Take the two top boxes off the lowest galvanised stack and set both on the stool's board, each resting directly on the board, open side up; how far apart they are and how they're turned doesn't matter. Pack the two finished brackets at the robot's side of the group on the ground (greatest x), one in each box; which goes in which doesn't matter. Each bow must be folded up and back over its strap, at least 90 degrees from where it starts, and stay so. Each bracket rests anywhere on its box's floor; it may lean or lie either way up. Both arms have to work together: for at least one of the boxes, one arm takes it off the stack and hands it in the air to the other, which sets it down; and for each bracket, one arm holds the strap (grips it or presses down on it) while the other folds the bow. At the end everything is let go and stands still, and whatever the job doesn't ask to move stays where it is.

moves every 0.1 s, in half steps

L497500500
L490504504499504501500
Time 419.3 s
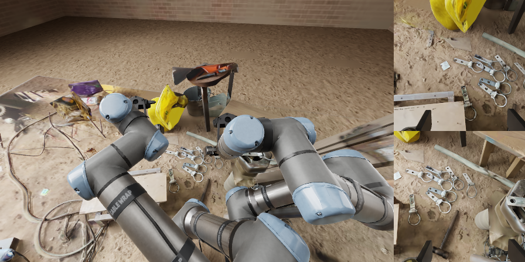C547 R521634345497589546600499507088 L444634370497588548600500506088

L477508504496508504500
L463512509493514507500
L444518512490520509500
L427524514488524511500
L410532516485530513500
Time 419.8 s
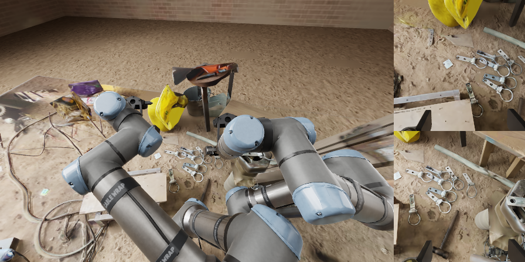C547 R521634345497589546600499507088 L438636371497589545600504498088

L397538517484536515500
L383546516481542514500
L370554514481548514500
L361562512479552513500
L351570507479556513500
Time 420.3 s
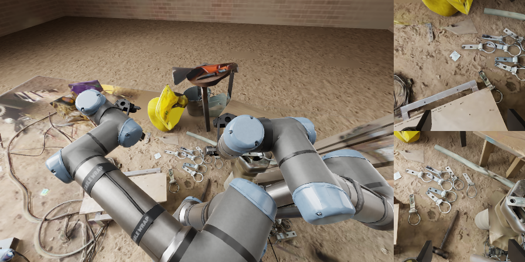C547 R521634345497589546600499507088 L421643374500593536597510476088

L344578502478560512500
L339586497480562510500
L336594491480566507500
L335602484481566506500
L337608477481568503500
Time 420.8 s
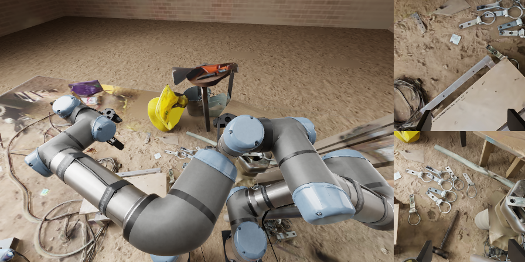C547 R521634345497589546600499507088 L397657373505597525583510445088

L339614470484568501500
L343618463486568499500
L351620459489568497500
L360622454490566495500
L370620450493564493500
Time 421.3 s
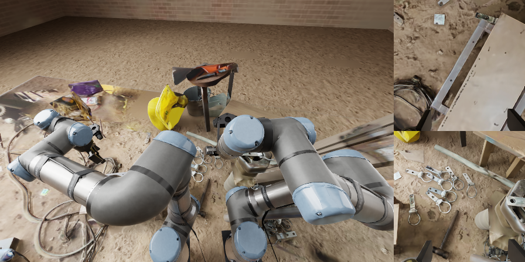C547 R521634345497589546600499507088 L376672368512598515561505421088

L378618448495562491500
L391614447496558490500
L402606448496554490500
L414598451499548490500
L427588455499542490500
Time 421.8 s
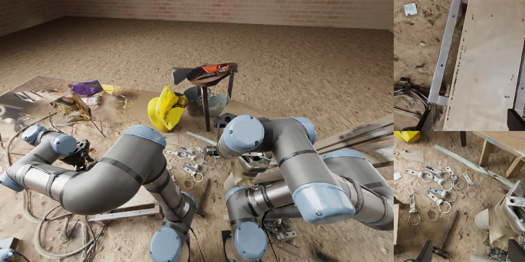C547 R521634345497589546600499507088 L358691360521597507532500405088

L440574460500534492500
L452560468500528494500
L466544477502520496500
L478528485500512497500
L486516491501508499500
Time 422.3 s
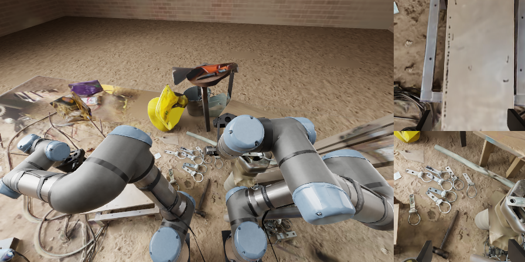C547 R521634345497589546600499507088 L352699356525597504519500402088

L492508494
L495504497
L496502498
hold
R483484483497494500460
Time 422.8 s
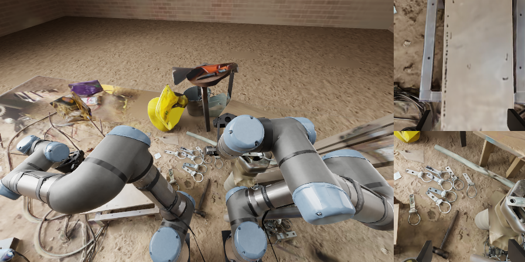C547 R521634345497589546600499507088 L351700355525597504518500402088

R465466467493488498460
R437440438489478497460
R415418417485470495490
R404402398483464493465
R399392384482462492481
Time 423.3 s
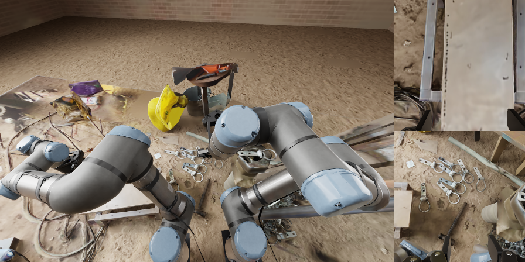C547 R512625336494591540598499519048 L351700355525597505518500402088

R423416408486470494500
R426414400485468495500
R430410394485468495500
R427400380482464495500
R425392365482462495500
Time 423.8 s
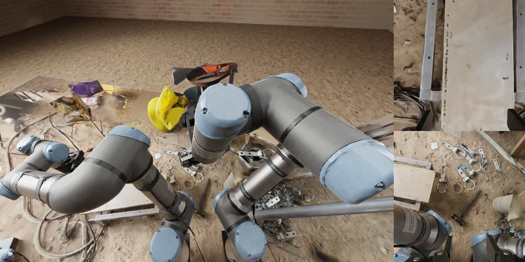C547 R500611320490595531593498536044 L351700355525597505518500402088

R444416395485470495500
R448414388485468495500
R452412380485468495500
R456414381486468494500
R460416383488470495500
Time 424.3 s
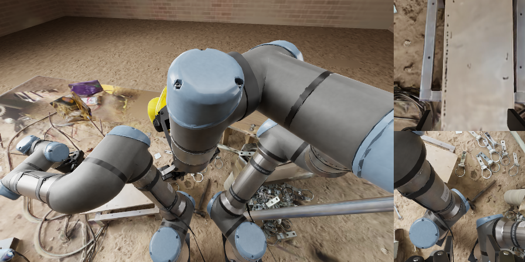C547 R492597303488597521586500551044 L351700355525597505518500402088

R471438413490478495500
R482460444493486498500
R490478468496492498500
R495490483
R498496491
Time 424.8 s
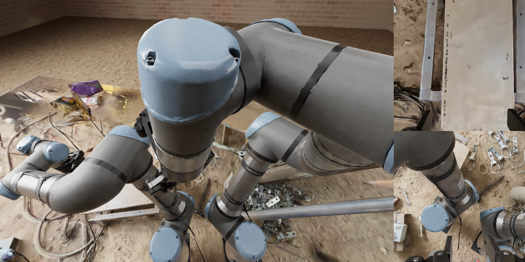C547 R489591294488598517582500558044 L351700355525597504518500402088

R499498496
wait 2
R499500496
R496502487500498500500
R493506471499496501500
R491510451497494500500
R490514431496492501500
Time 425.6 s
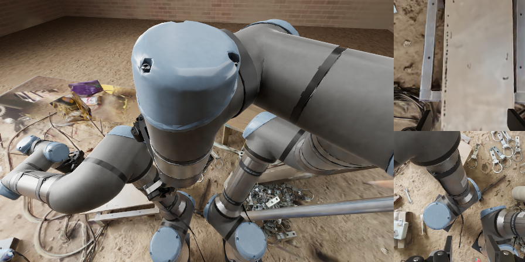C547 R488592291487598516581501559044 L351700355525597504518500402088

R492518410493490501500
R496522391493488501500
R502526373491486502500
R512530355490484501500
R526534343490482501500
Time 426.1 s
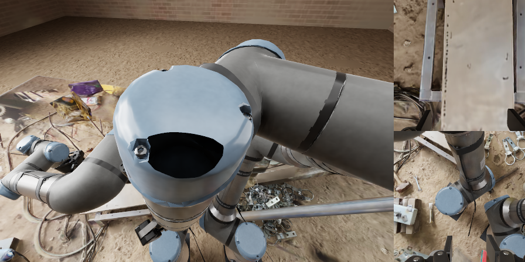C547 R488595274486598511577504564044 L351700355525597504518500402088

R542538331489480499500
R564540325487478498500
R585544322489476497500
R606546325488476495500
R630548330489476494500
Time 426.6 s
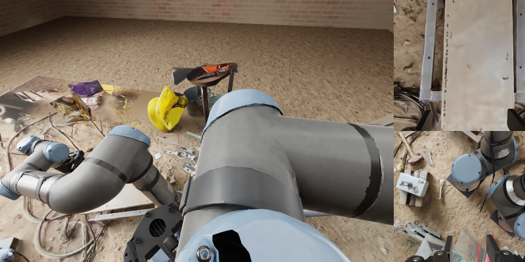C547 R497601248486599504569507572044 L351700355525597504518500402088

R651550341491476492500
R672550357492474491500
R690552376492474491500
R704552398494474490500
R713554423496474490500
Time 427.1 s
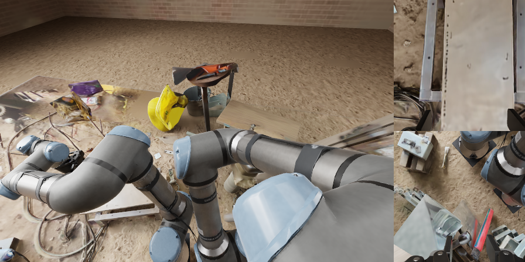C547 R522609226490599498559508580044 L351700355525597504518500402088

R718554447496474490500
R720554473499476490500
R716554495500476492500
R707552519502476490500
R698550538503478492500
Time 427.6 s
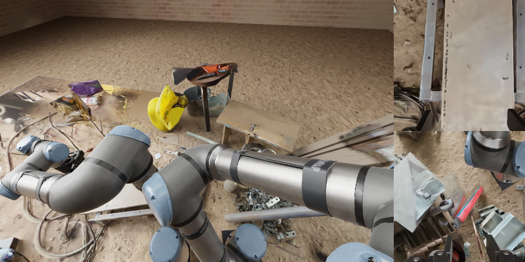C547 R555617222495600496548506587044 L351700355525597504518500402088

R684548556503478492500
R668546568503480495500
R649542576504482496500
R630538580504484496500
R612534580504484496500
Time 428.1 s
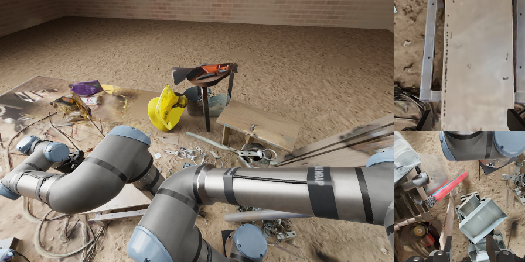C547 R579623231499600498539502592044 L351700355525597504518500402088

R594530575503486497500
R576526567503488497500
R558522556504492499500
R539516540503494500500
R524510527
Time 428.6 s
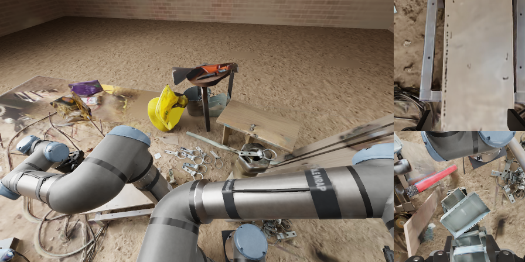C547 R590627240500600500534500594044 L351700355525597504518500402088

R513506515
R507504507
R504502504
hold
hold
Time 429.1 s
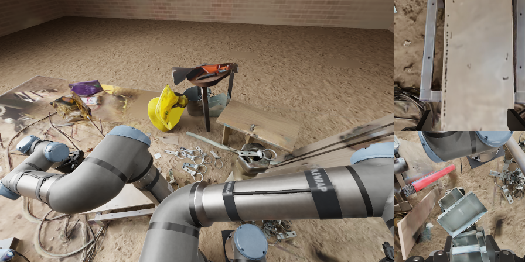C547 R592627242500600500533500594044 L351700355525597504518500402088

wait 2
R504510499500504500500
R512538495500516500500
R523578490500532500500
R531628483499550499500
R533676476499568499500
R529718472499582499500
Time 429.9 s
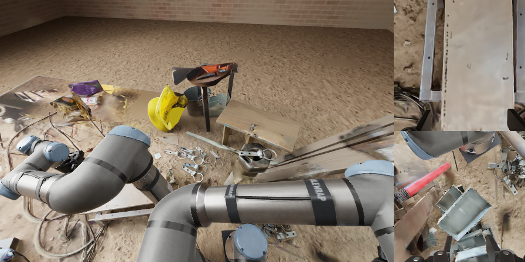C547 R595641240500600500550500586044 L351700355525597504518500402088

R516748470500594500500
R500764470500598500500
R494704478500576500500
R481698482500574500500
R471684486500568500500
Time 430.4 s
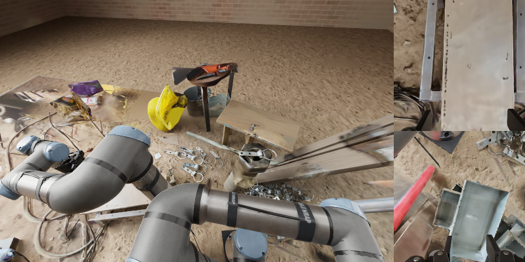C547 R596675236500600500583500556044 L351700355525597504518500402088

R467670490500562500500
R469638493500550500500
R475594496500534500500
R485556498500520500500
R490530498500510500500
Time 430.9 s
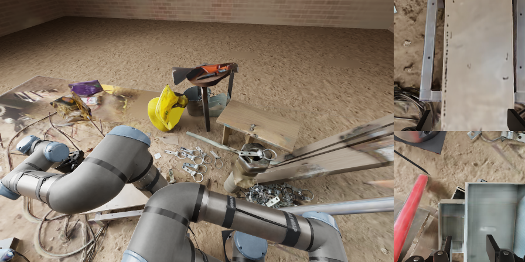C547 R592694236499600500594501535044 L351700355525597504518500402088

R496514498
R497506500
hold
hold
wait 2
R500510500500500500490
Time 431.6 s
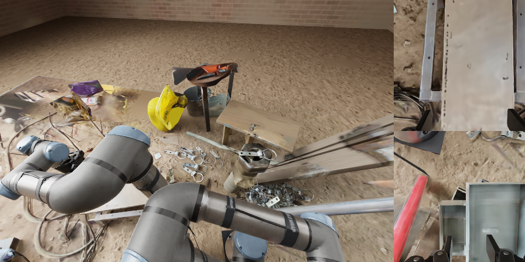C547 R592696236499600500594501534044 L351700355525597504518500402088

R501522499500500500490
R501532499500500500490
R501540499
R501542499500500500495
R501544499
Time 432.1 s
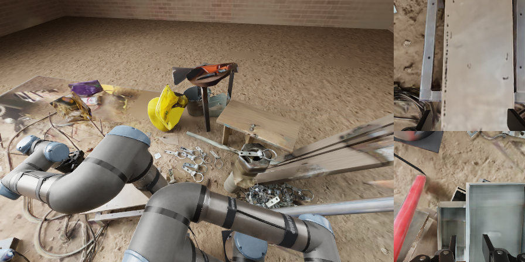C547 R592700235500600500594500534034 L351700355525597504518500402088

R501540499
R501538499
R501530499
R500524500
R500516500500500500466
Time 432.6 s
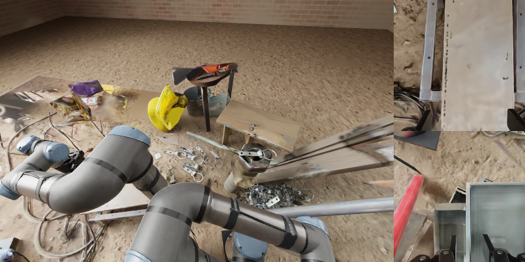C547 R592705235500600500594500534034 L351700355525597504518500402088

R500508500500500500466
R500504500500500500466
hold
R500502500500500500475
R500502500500500500491
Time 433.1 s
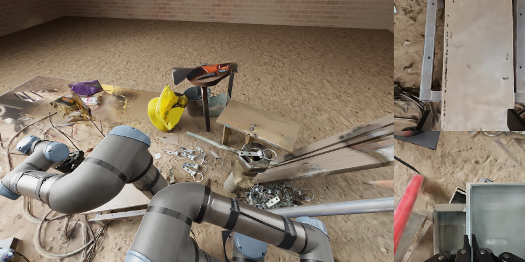C547 R592706235500600500594500534004 L351700355525597504518500402088

R493474504
R484446506
R466404519
R453368531
R453350558500494500496
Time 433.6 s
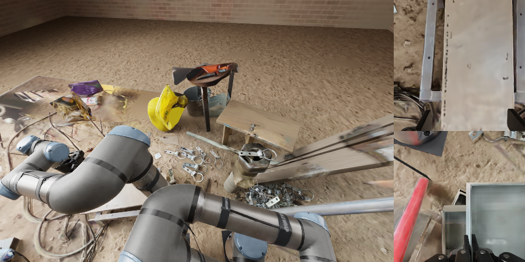C547 R589696237500600500594500534004 L351700355525597504518500402088

R457342581500490500496
R469378568500490500496
R487388587500482500496
R501394603500476500496
R518394626500470500496
